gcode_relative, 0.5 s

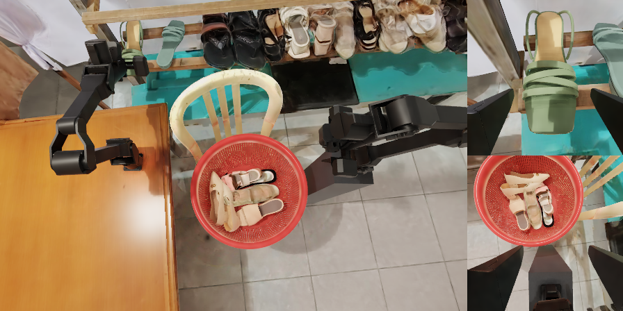R -5 -231 216, 3 35 -94, 100 -3 2, 71. L 340 417 130, 78 2 -63, 2 -100 0, 86. Camera -229 16 921, 27 2 -96, 1 -100 -1

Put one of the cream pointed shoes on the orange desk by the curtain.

T1 G91 G1 X2.3 Y-36.0 Z-12.6 A2.7 B0.8 C0.1 S70.8
T2 G91 G1 X0.0 Y0.0 Z0.0 A0.0 B0.0 C0.0 S86.0
